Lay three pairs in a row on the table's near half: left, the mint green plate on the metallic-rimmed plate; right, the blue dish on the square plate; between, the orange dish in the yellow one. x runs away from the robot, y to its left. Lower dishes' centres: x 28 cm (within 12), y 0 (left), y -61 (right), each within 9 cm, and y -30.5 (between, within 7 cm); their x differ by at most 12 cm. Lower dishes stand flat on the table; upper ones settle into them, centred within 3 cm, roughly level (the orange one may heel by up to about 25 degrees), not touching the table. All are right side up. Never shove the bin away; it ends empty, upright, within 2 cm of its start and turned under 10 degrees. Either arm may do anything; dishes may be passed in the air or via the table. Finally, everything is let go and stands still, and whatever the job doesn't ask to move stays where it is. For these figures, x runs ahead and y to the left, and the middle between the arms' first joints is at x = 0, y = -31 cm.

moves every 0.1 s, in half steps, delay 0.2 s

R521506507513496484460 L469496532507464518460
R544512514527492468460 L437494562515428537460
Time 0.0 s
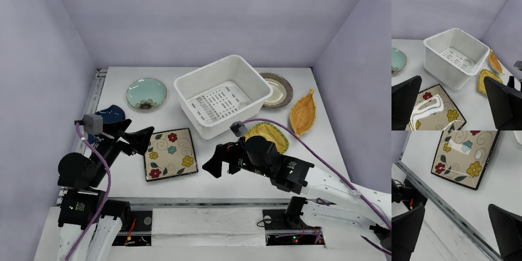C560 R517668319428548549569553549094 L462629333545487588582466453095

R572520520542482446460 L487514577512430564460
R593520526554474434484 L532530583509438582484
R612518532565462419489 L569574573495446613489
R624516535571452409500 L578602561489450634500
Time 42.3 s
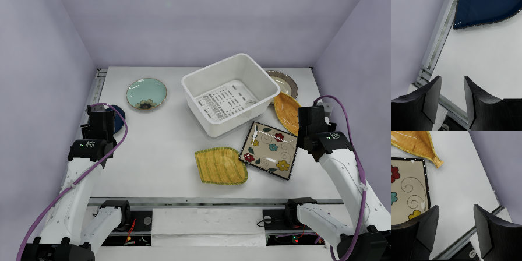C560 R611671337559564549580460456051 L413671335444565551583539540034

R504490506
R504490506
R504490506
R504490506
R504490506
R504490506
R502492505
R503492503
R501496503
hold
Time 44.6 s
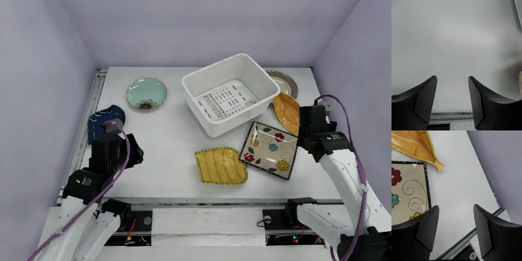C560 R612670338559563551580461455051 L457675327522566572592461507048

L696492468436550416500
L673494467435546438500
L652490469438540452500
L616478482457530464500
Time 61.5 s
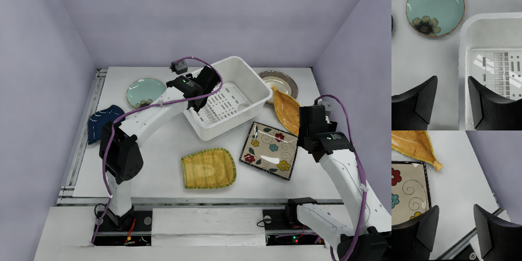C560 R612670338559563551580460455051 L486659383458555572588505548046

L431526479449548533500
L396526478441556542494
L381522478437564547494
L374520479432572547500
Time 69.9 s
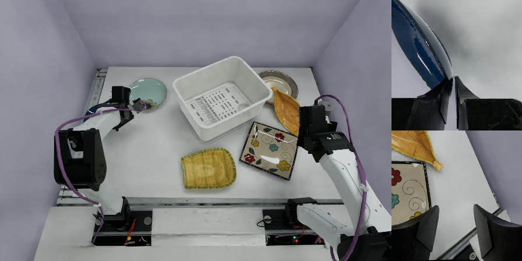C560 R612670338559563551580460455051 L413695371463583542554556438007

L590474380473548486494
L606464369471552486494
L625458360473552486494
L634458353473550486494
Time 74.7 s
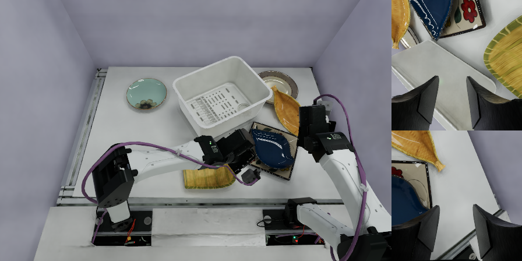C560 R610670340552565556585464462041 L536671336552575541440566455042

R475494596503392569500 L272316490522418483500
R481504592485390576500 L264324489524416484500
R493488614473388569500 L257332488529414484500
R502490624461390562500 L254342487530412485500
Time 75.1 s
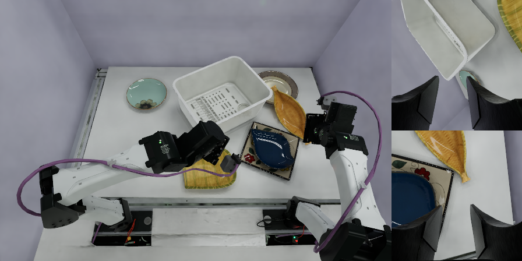C560 R612672350511574566599491493040 L505641334542563565467577446042

R498502632466396533500 L260362487530414485500
R498502632476402510500 L269380487532416485500
R495514615493422497500 L288422488530424491500
R490526605501436492500 L301454492528430495500
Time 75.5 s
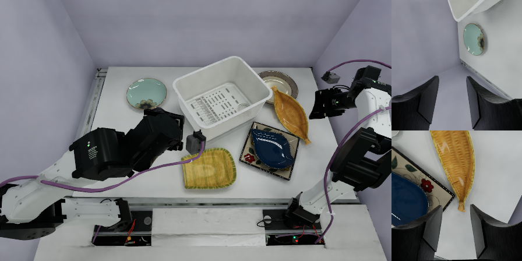C560 R622675377472585544593513534040 L472618332521549585497587451042

R481538555500458500500 L329474499526444496500
R482534523498474504500 L355484504526456496500
R481508498501486509500 L378486507523464497500
R478482495502492510500 L393482511525470498500
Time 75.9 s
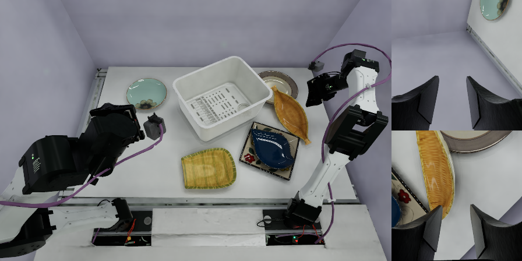C560 R623683391466587536583509556040 L442613330494538592516592463042

R478478495503494512500 L411484510520472500500
R478480495502496512500 L422488510516476503500
R479480498504496510500 L448484510514484504500
R478478500504494510500 L466486509512488503500
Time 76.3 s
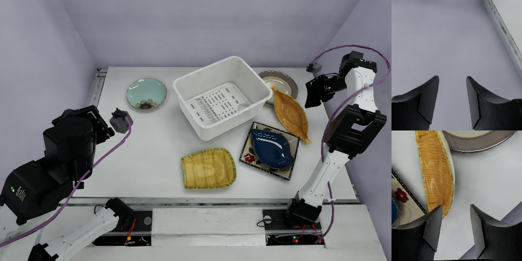C560 R623683391466587535582510557040 L420614327468531590526594477042

R478478500504496510500 L490486513509498504500
R481478498504496510500 L500488515508502501500
R480478500504496510500 L501490513506500501500
R480478500504496510500 L502488512506500501500
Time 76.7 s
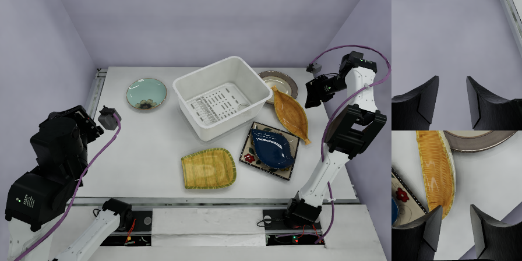C560 R623683390466587535582510557040 L416614326464529589526594479042

R478478500504494510500 L503488512506502501500
R478480500504496510500 L505488513506502501500
R480480500504496510500 L505488513506502501500
R480480500504496510500 L503488512506502501500
R480480500504496510500 L505488513506502501500
R480480500504494510500 L505488513506502501500
R480480500504494510500 L503488512506502501500
R482482501505496509500 L505488513506502501500
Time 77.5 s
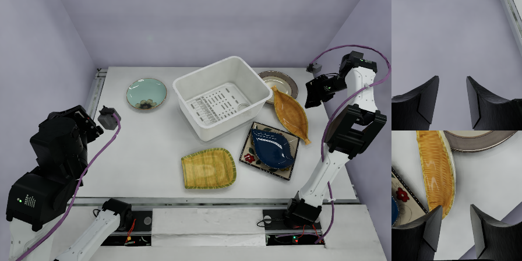C560 R623683390465587535582510557040 L416614326463529588526594480042

R483486499505496509500 L505488513506502501500
R483488499503496508500 L503488512506502501500
R483488499503496508500 L505488513506502501500
R483488499503496508500 L505488513506502501500
R486488498503496508500 L503488512506502501500
R486488498503496508500 L505488513506502501500
R487490499503496508500 L505488513506502501500
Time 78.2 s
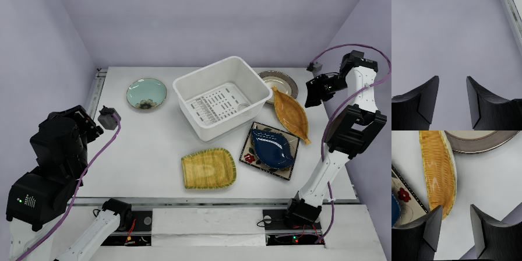C560 R622682391464586535581510557040 L416614326463529588526594480042

R487490499502498505500 L503488512506502501500
R488490497502498505500 L505488513506502501500
R488490497502498505500 L505488513506502501500
R490490498 L505488513506502501500
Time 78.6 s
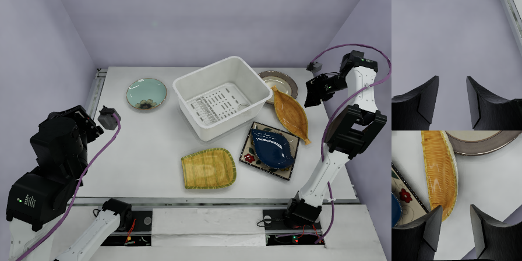C560 R622682391463586536581511558040 L416614326463529588526594480042

R490490498 L505488513506502501500
R490490498 L505488513506502501500
R490490498 L505488513506502501500
R488490497 L505488513506502501500
R488490497 L505488513506502501500
R490492498 L503490512
R493492497 L502494510
R493492497 L503496508
R493492497 L502500505
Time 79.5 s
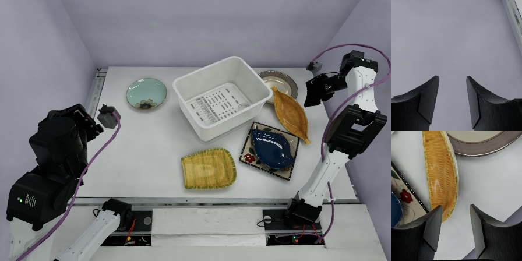C560 R621682391462585536581511558040 L416613327464527589526595482042

R493492497 L502500505
R493492497 L502500505
R493492497 L502502505
R495492496 L502502505
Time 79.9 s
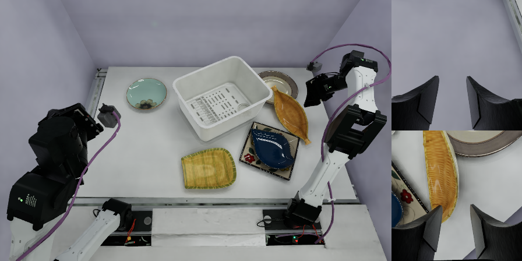C560 R621681391462585536581512558040 L416613327464526589526595483042

R495494496 L500502504
R497494497 L502502505
R497494497 L502502505
R497494497 L501502503
R497494497 L501502503
R497494497 L501502503
R488508508501496503500 L502502505
R481524518503492503500 L503502503
R476544527502488505500 L501502503
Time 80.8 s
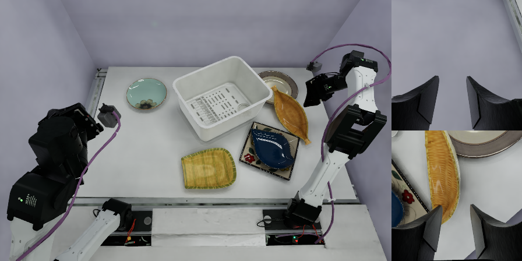C560 R621681391461585536580512558040 L416613327464526589526595483042

R468564534502486505500 L501502503
R469576543500486504500 L500502504
R473584549498486504500 L503502503
R479580543497488503500 L503502503
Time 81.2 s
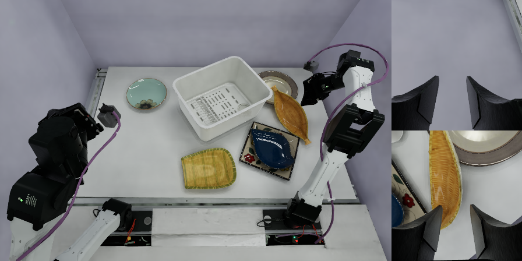C560 R617684394458583536577512562040 L416613327464526589526595483042

R485570539497490501500 L501502503
R496544524498496499500 L500502504
R505526513499500497500 L500502504
R508516508499502497460 L502502505
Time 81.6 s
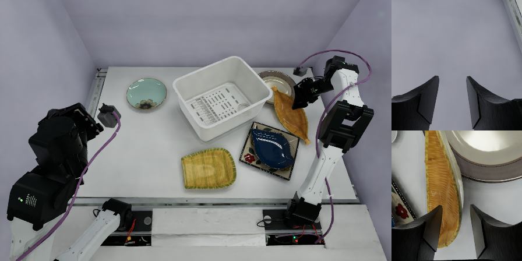C560 R613695397454584530574517565040 L416613327464526589526595483042

R508512506501502498460 L503502503
R508512506499502497474 L501502503
R506512501 L501502503
R499502491491502501500
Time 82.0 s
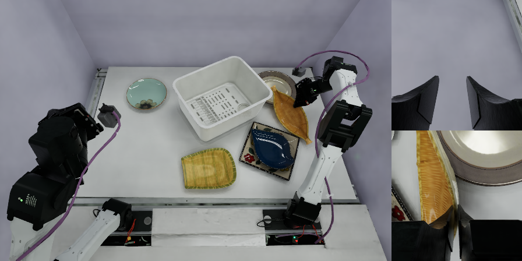C560 R614695397455584530573516566002 L416613327464526589526595483042

R497492481488502503500 L501502503
R500454478493502506500 L503502503
R509420480501504507499 L501502503
R515420469504506506499 L501502503
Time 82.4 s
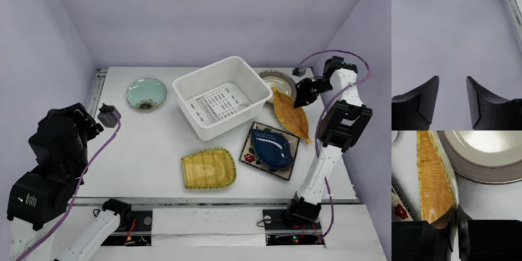C560 R613692396454584528573518566002 L416613327464526589526595483042

R526428459505508509499
R528448455504510506499 L501502503
R522458457505508504499 L501502503
R510480472502506501499 L501502503
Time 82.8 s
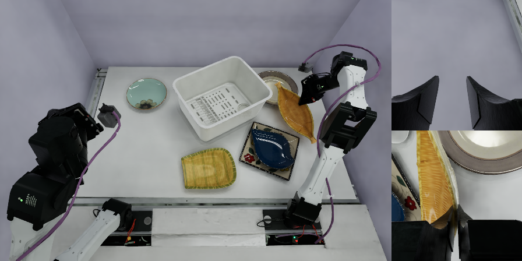C560 R617684393453583531575519563002 L416613327464526590526595483042

R499494487500502500499 L501502503
hold
L501502503
R501496503
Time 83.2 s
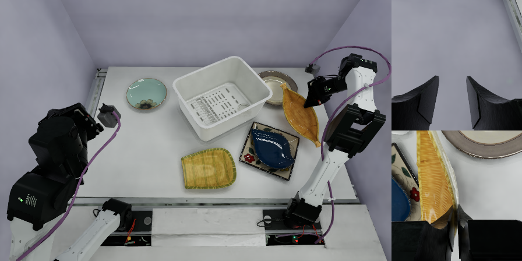C560 R618683388454583531576520561002 L416613327464526590526595483042

R501496503
R502496501
R502496501
R500496500
R499496502
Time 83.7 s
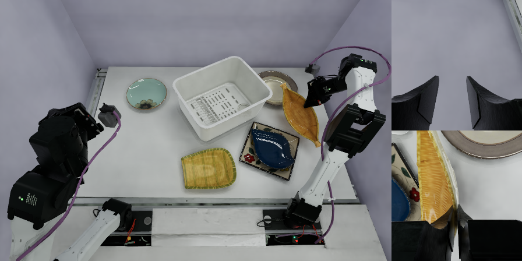C560 R618683389454583531576520561002 L416613328464526589526595482042

R499496502
R499494502
R502494501
R502494501
R502494501
R490476483497498507499
R482456466494494515499
R483418463501496513499
R491386470513502510499
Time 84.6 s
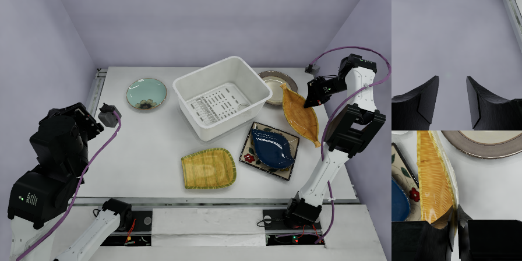C560 R618682388453583530576521562002 L416613328464527589525595482042

R483394454511516505499
R471404436508526501499
R430422403502536505499
R405442392499544508499
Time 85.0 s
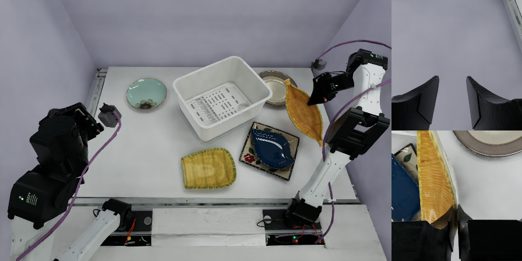C560 R615670381451581533577521560002 L416613328464527589525595482042

R379466396497556527499
R358480414501566544499
R381510428499594548499
R404528435497618549499
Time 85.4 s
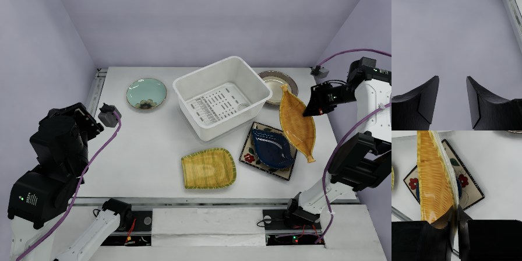C560 R597663359454578542586529542002 L416613328464527589525595482042

R426534449501638544499
R442534462506652537499
R429534478517652542499
R412536487526650550499
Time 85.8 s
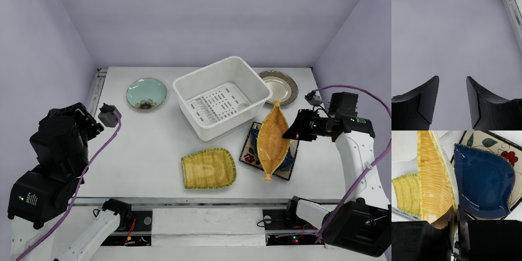C560 R580670341465573558589545498002 L416613328464527589525595482042

R363548485530624558499
R321556483531600565499
R296562479530576563499
R281560474530558563499
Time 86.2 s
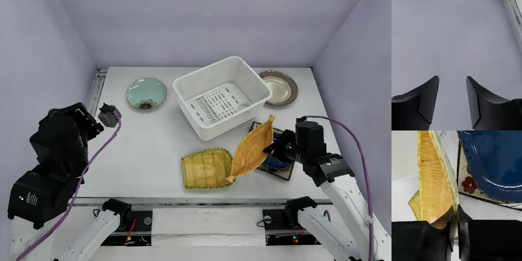C560 R562679331478570568579554470002 L416613328464527589525595482042

R316564483529546549499
R362562498527538538499
R438536534526542531499
R479520543523534523499
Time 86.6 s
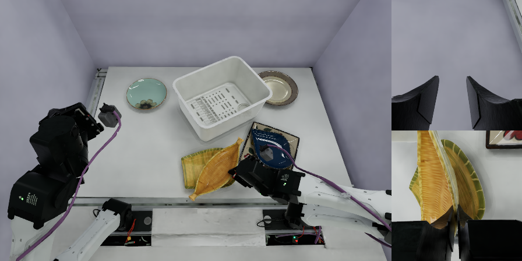C560 R532698318475569568572560466002 L416613328464527589525595482042

R503518534518524510499
R515524526514516497499
R511510524512512492514
R508498523513508490508
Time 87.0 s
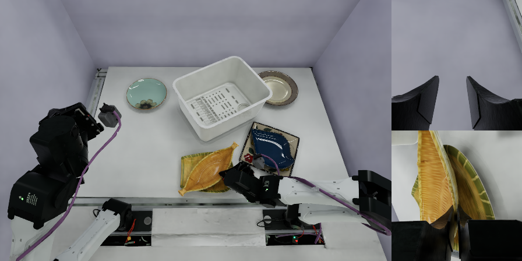C560 R529702321475564573562568461002 L416613328464527589525595482042

R507496525509508489522
R504490528507506488514
R512480527510510487529
R522468525510514487518
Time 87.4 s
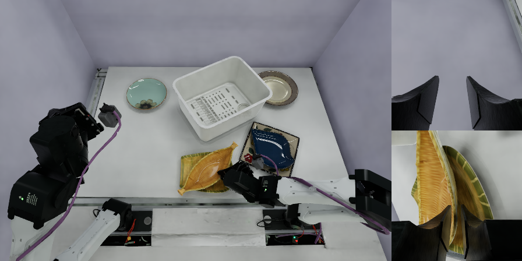C560 R529702321476564573563567461024 L416613328464527589525595482042

R537458511512514488512
R549446503515516489500
R547440496514512493500
R542440494512506492500
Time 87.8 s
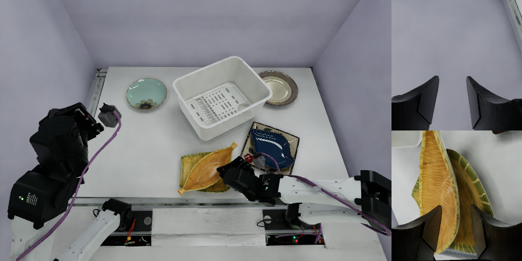C560 R531698321478565573564566461042 L416613328464527589525595482042

R556468500503498488500
R571492506494494484500
R582490522489488491500
R587488535486484496500
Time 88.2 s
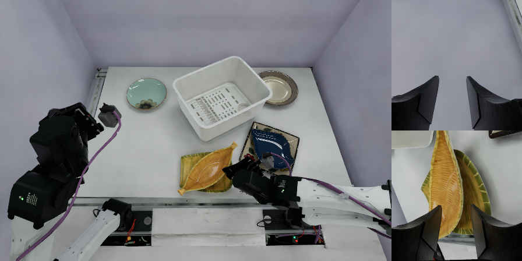C560 R538689319474564572561569462042 L416613328464527589525595482042

R596458571499490506500
R595426603513494516500
R618442632512506514500
R630456655511514511500
